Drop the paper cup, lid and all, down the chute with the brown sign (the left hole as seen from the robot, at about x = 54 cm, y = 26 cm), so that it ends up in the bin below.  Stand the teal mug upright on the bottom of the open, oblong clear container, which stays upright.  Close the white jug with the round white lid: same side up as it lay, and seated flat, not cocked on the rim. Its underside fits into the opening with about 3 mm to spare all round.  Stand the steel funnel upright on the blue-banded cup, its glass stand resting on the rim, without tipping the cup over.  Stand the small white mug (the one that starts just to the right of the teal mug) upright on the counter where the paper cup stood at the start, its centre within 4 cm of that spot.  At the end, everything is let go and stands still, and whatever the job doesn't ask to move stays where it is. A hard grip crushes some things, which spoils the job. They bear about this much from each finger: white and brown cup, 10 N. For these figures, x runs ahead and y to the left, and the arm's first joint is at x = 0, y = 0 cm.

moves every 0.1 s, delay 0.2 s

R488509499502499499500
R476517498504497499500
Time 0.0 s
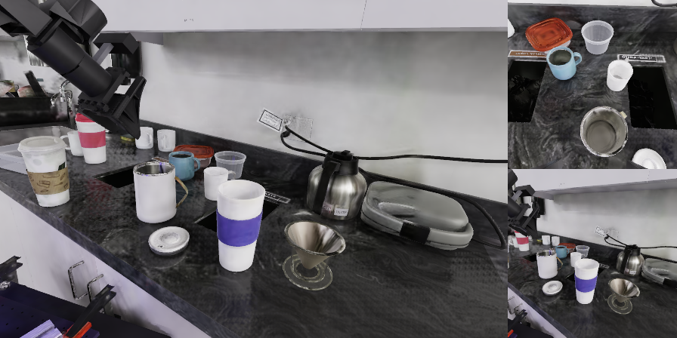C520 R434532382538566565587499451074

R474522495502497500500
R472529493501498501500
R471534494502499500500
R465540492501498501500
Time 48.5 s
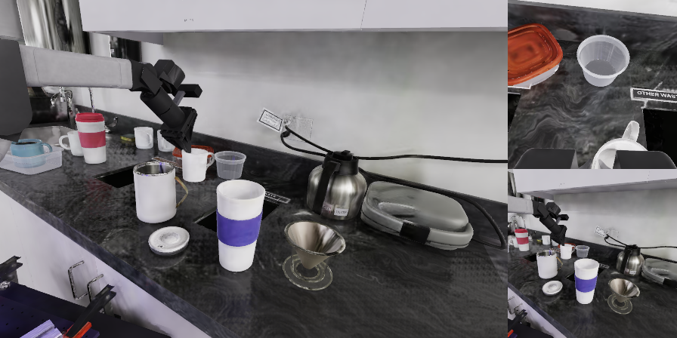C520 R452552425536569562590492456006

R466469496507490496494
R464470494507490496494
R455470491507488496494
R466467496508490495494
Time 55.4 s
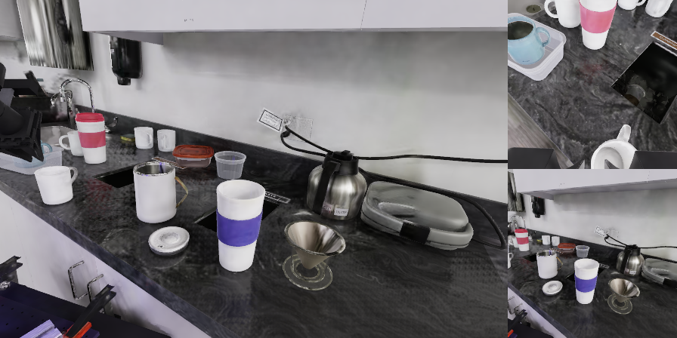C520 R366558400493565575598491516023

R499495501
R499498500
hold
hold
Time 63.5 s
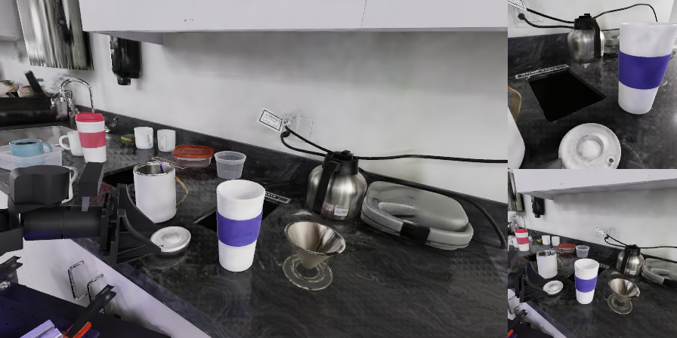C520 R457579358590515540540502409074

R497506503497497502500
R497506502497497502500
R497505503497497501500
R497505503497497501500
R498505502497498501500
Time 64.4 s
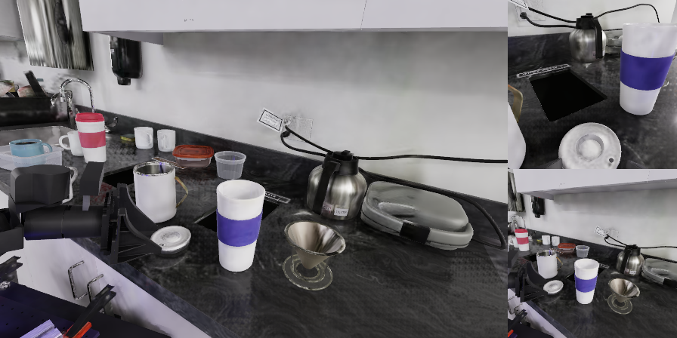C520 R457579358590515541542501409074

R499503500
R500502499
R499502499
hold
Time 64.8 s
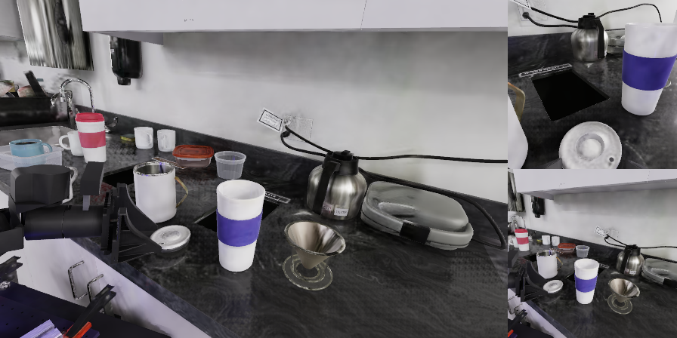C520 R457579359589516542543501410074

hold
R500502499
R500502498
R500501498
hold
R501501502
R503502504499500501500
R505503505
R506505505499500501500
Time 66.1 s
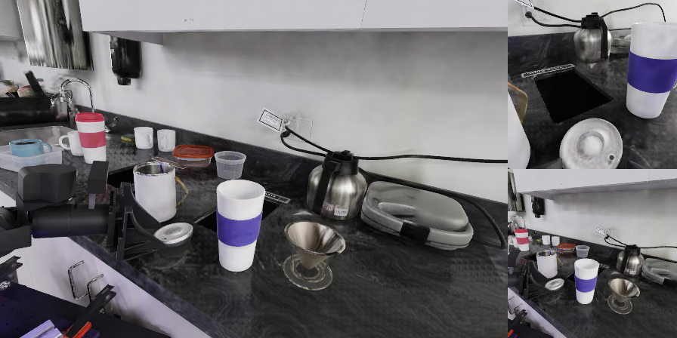C520 R458580361589516544544501410074

R501504498
R501504498
R501504498
R501504498
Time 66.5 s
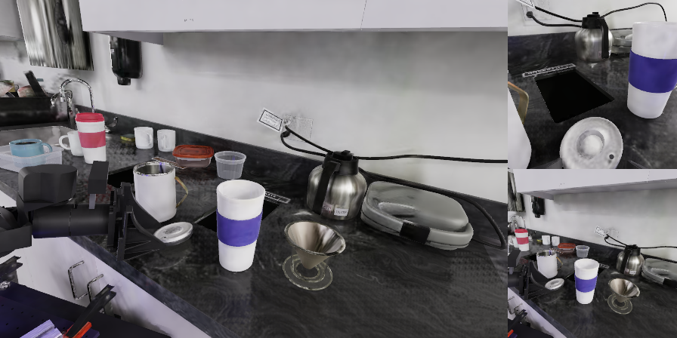C520 R458580361588516544545501411074

R501504497
R502502496
R503493498502502498500
R503493498502502498500
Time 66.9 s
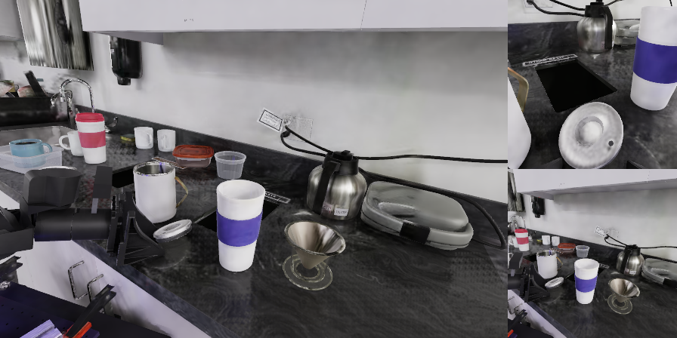C520 R457584361587521545546499411074

R503493498502502498500
R502481498
R502470498
R498459499503497497500
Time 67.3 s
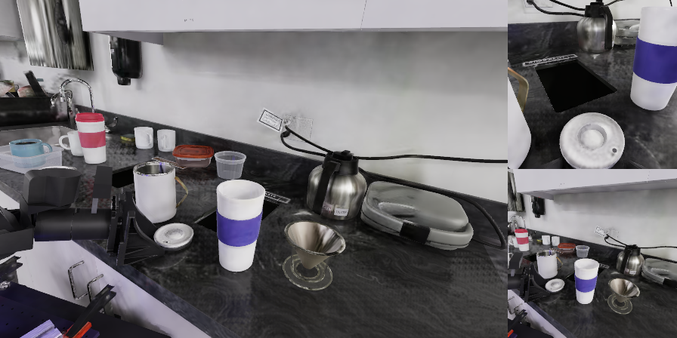C520 R457584361587521545546499411074

R496449503506493495500
R493445505509488493500
R492445509511483492500
R492456507511484493500
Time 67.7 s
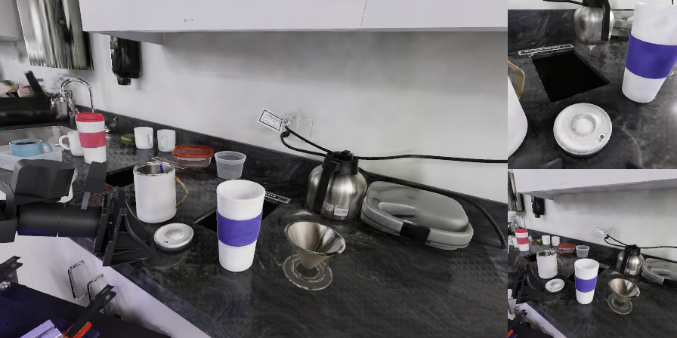C520 R454581356585528544547495412074

R492465506509485493500
R496477509508488494500
R499487511506491495500
R499494511505493497500
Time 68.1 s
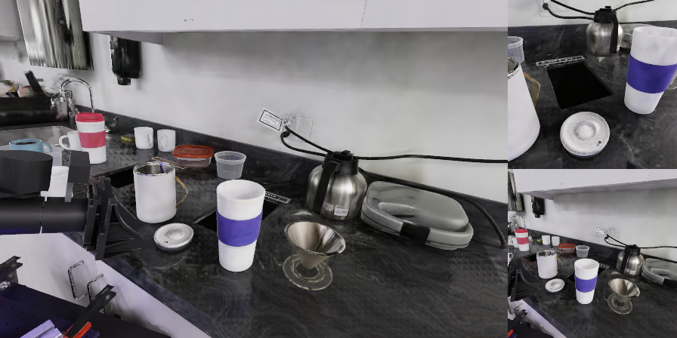C520 R452573354581522555556498417074

R500496509504495498500
R502495508504496498500
R503494509504497497500
R503495509504497497500
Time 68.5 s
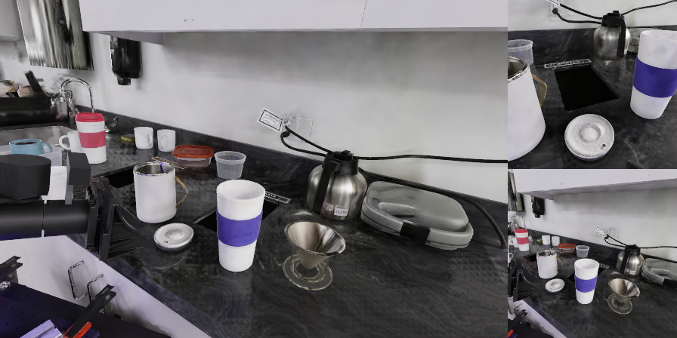C520 R452575355579521558560499420074

R502495508504498497500
R501491507505498497500
R501487506505498497500
R501486506505498497500
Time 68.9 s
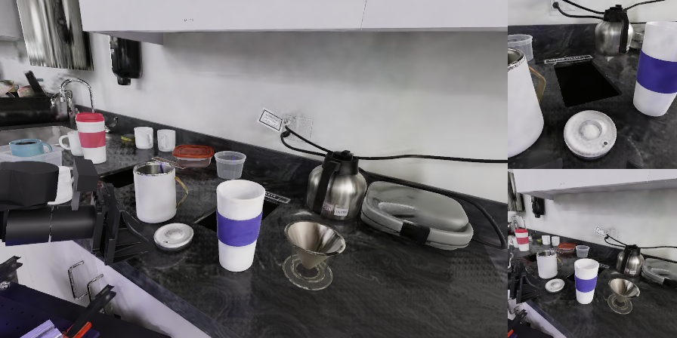C520 R453578356578522558560498420074

R501486506505498497500
R501486506505498497500
R501488505504499498500
R500490504503499498500
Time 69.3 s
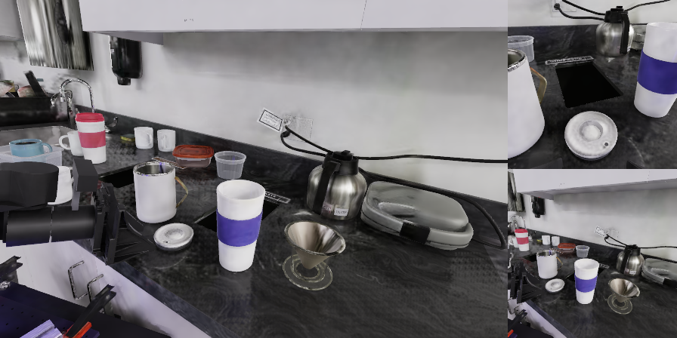C520 R453577356578521559561498421074

R501490503503500498500
R501492503
R501495502
R501496501
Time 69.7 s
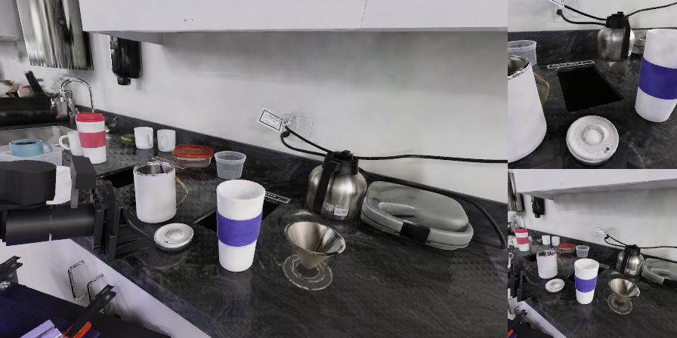C520 R453576357578519560562499421074

R501496501
R501497501
R501497501
R501497500
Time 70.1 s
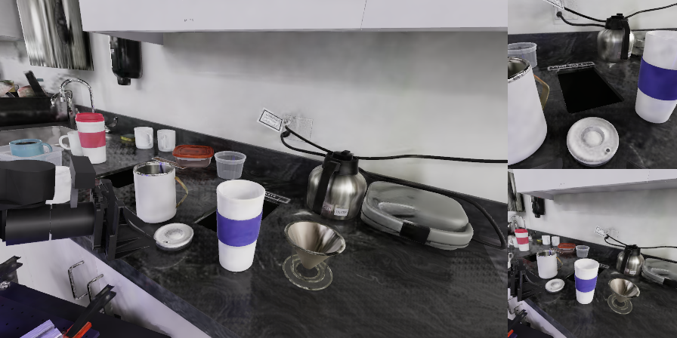C520 R453575357578518560561500421074

R501497500
R502497500
R501498500
hold
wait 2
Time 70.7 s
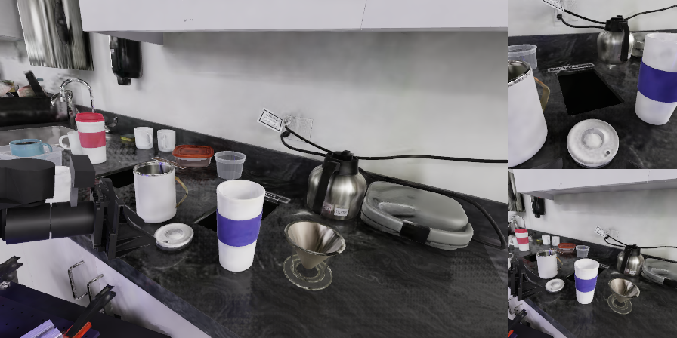C520 R453575357578518560561500421074

R504505504
R508509508
R508513509500499501500
R505515507499499502500
R503513505
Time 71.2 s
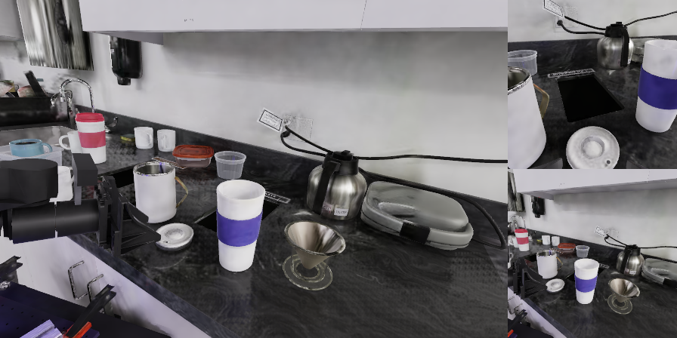C520 R456574359578515561561500421074

R502512504
R502514503
R502513503
R501514503
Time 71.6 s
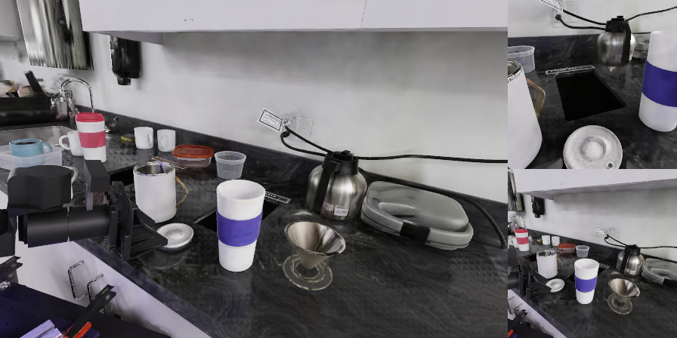C520 R458577361578515561561500421074

R501512502
R499510501
R498507500
R498505500
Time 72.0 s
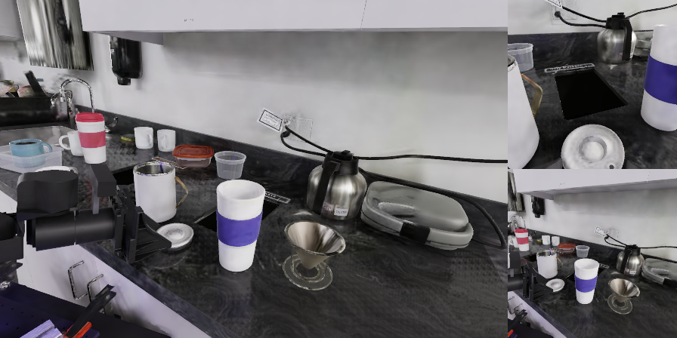C520 R459580362578516561561500421074

R498505500
R498505500
R498504500
R498504500
R498503500
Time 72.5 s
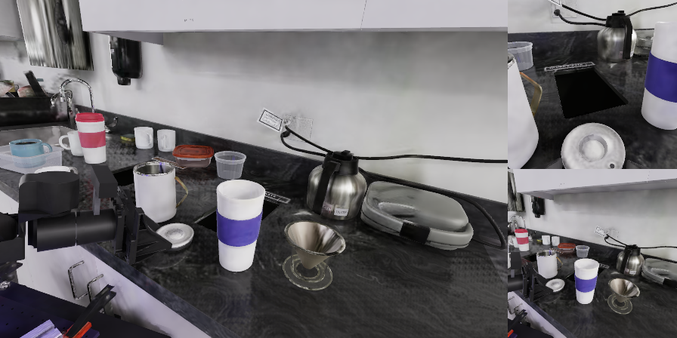C520 R459580362578516561561500421074

R498503500
R498502500
R498502500
R498502500
R499502499
R499502499
R499502499
R499502499
R499502499
R499502499
R499502499
R501502501
R504501502
R504501502
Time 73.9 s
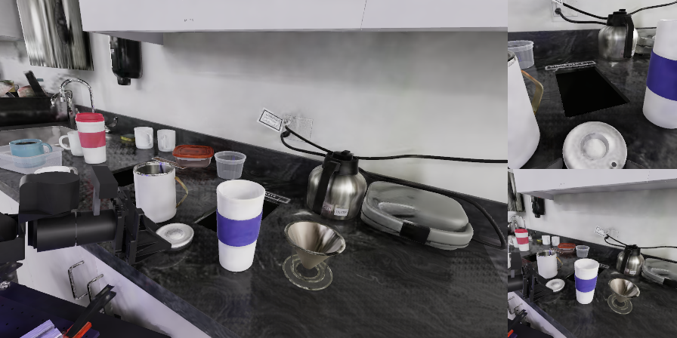C520 R459581362578517561562500421074

R504498502
R504495502
R503495502
R503494502
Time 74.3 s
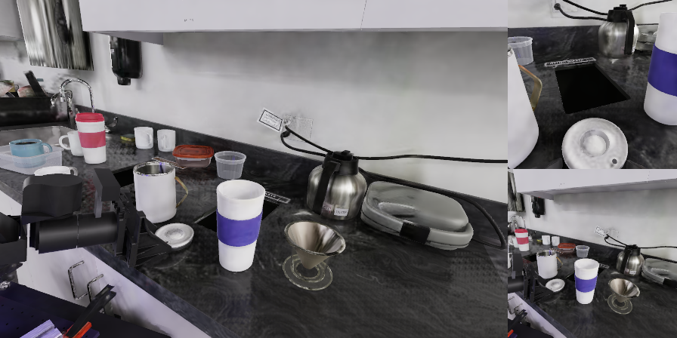C520 R459583362577519561562500421074

R503494502
R503494502
R503495502
R503495502
R503495501
R502497501
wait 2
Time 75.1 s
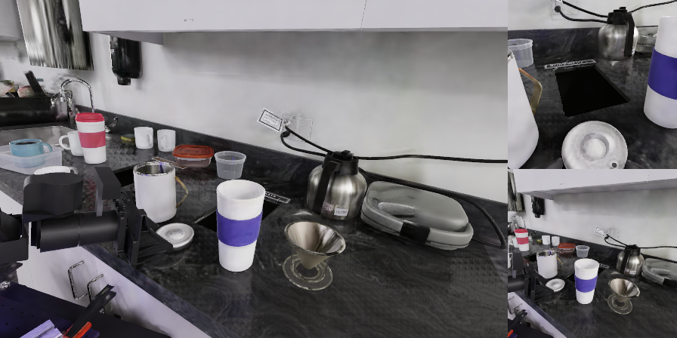C520 R459581362577517561562500421074

hold
R500500500500500500481
R500500500500500500481
R500500499500500501487
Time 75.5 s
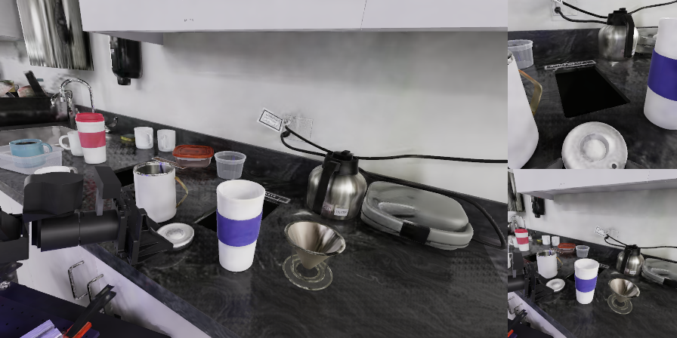C520 R459581363577517561562500421071

R500500499499500501488
R500500500500500500488
R499500500500499500488
hold
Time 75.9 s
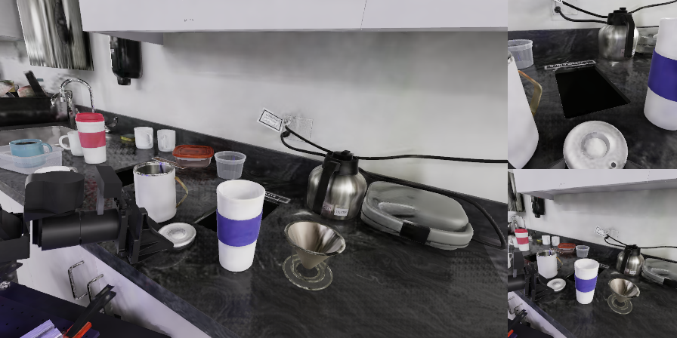C520 R460581363577518561562500421068

hold
hold
hold
hold
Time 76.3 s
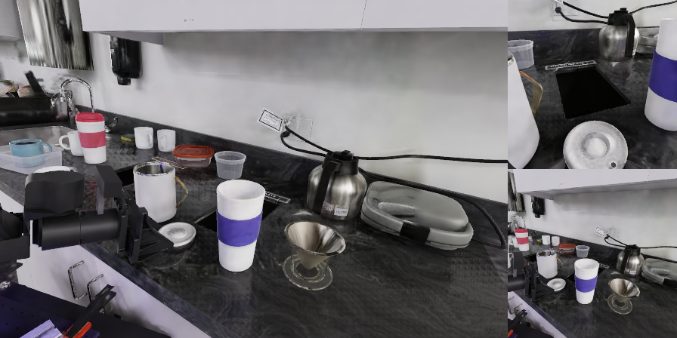C520 R459581363577517561562500422068

hold
hold
hold
hold
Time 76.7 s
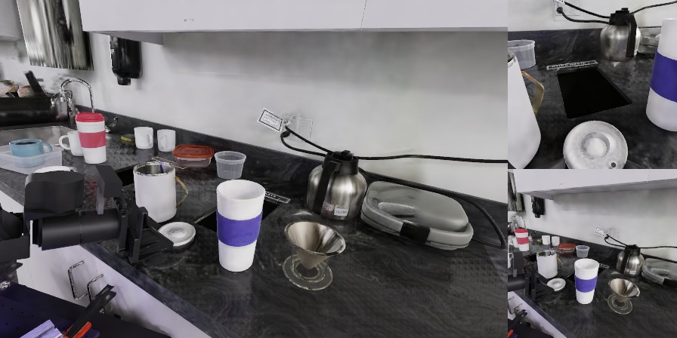C520 R459581363577517562563500422068

R500501499500501500514
R500501499500500500507
R500501499500500500506
hold
hold
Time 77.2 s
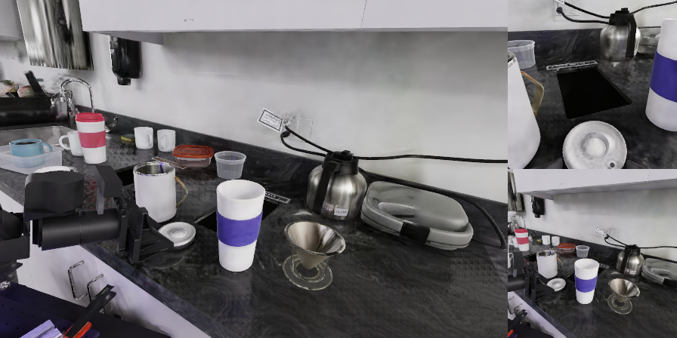C520 R459581363577517562563500422074

hold
R494495495
R489489491
R489485488500495500500
R492487487500490499500
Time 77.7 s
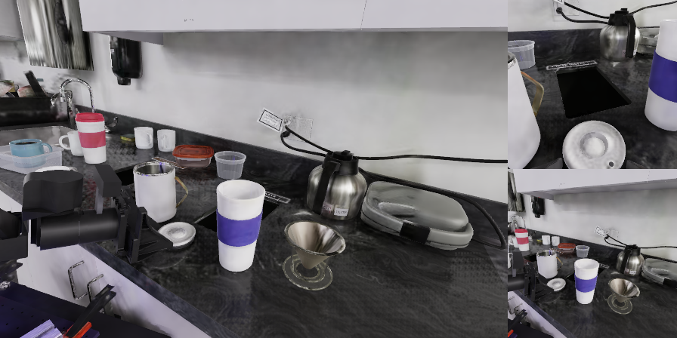C520 R459580362577518562563501422074

R494492489499483500500
R493494494498477499500
R492495503498480499500
R492492510499484498500
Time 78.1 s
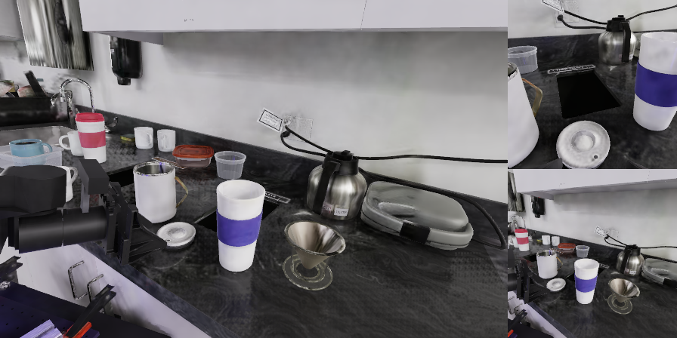C520 R458576355574518565566502425074

R495489512500489497500
R500489507500494497500
R502491504500497497500
R504491503500499497500
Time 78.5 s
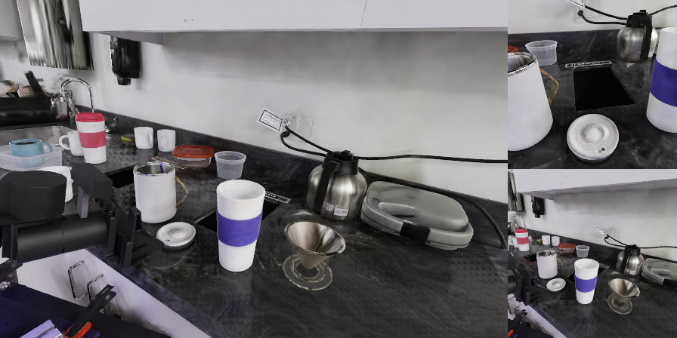C520 R455576356564519575576503435074

R504493502
R503496501
R502499500
hold
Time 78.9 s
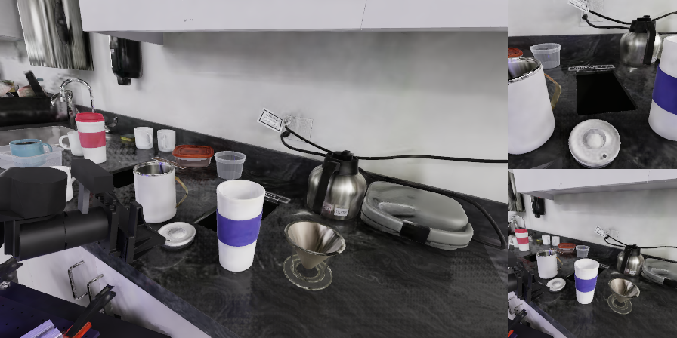C520 R456574357563517576577501436074

hold
R503506505
R505510510
R506514510
R504514508
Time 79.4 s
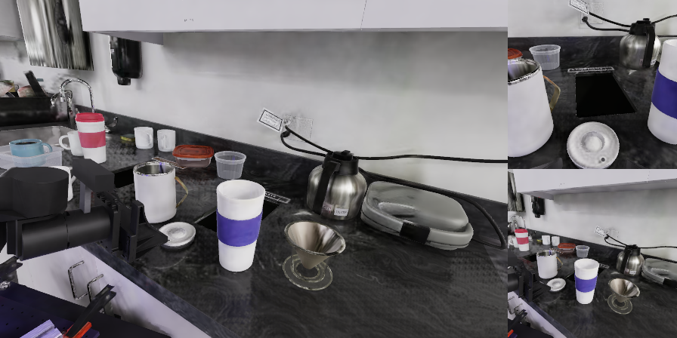C520 R457575358562516577578500437074

R503512505
R503510505
R503510504
R502511504
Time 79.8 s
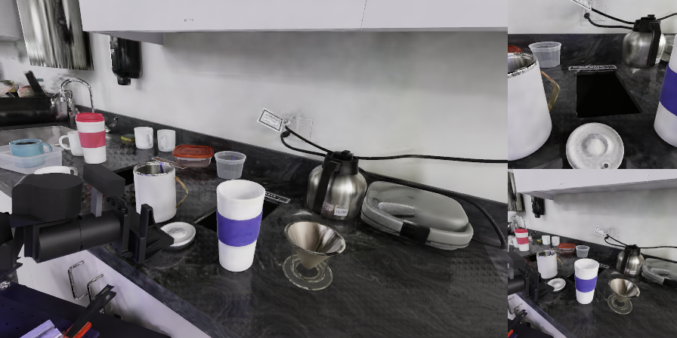C520 R459577361562516577578499437074

R502510504
R502509504
R501507503
R500504502
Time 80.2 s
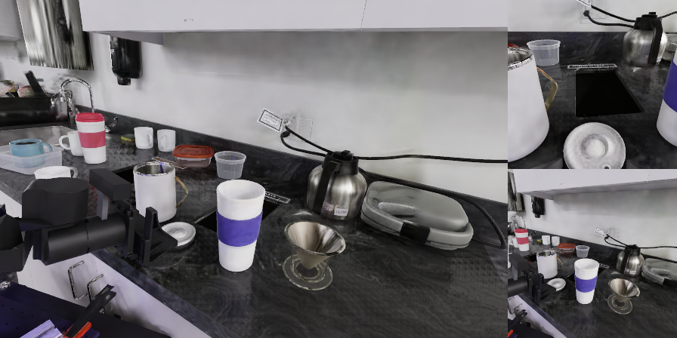C520 R460580362562516577578499437074

hold
hold
hold
hold
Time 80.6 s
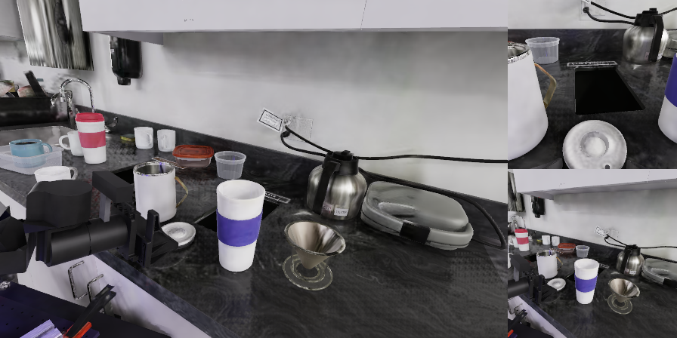C520 R460581362562517576578499437074

hold
hold
hold
hold
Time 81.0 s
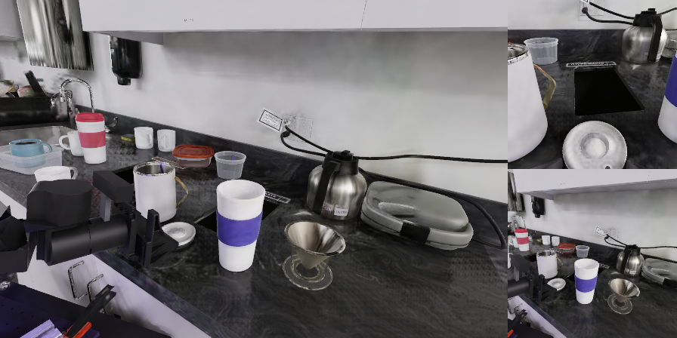C520 R460581362563517576577500436074

R501500501
R503500503
R503499503
R502498502
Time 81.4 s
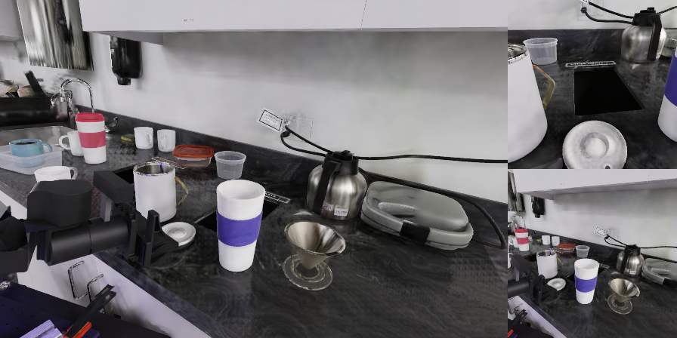C520 R460581363563517576577501436074

hold
hold
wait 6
R500500500499500500481
R500500500499500500481
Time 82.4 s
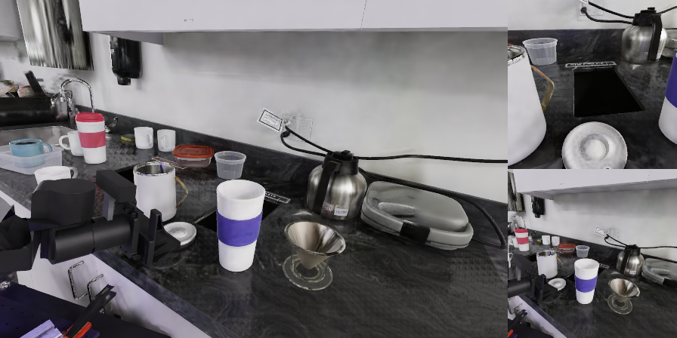C520 R461581363563517576577501436074

R499501500499500500492
R499501499500500500507
hold
hold
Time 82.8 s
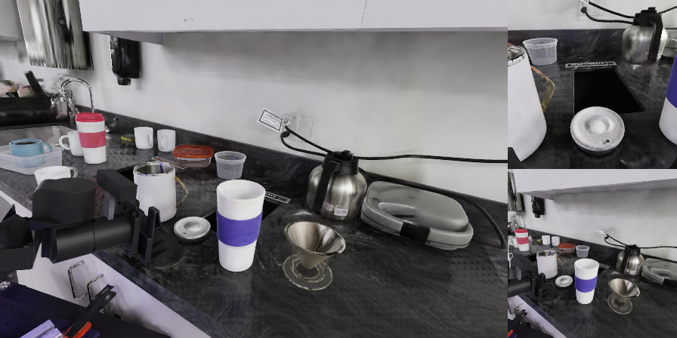C520 R461581364563517576577501436056

hold
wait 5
R499501499500500500519
R499501500499500500519
R499502499499500500508
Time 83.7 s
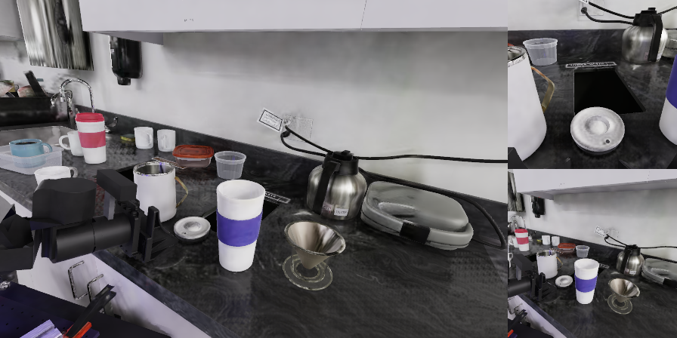C520 R461581364563517576577501436060

hold
R499502499
R499502500
R494494491499498500500
